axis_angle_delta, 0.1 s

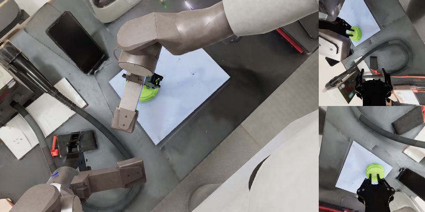R 346 -50 48, 1 1 -100, 86 51 1, 19. L 297 159 113, 30 -29 -91, -79 46 -41, 69. Camera 136 79 1041, 14 -12 -98, -65 -76 0

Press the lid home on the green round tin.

right position: -0.6 -1.4 2.7; rotation: -0.97 0.24 0.09 0.3; gripper: 6.0
left position: 0.0 0.0 0.0; rotation: 0.95 0.32 -0.02 0.1; gripper: 7.0
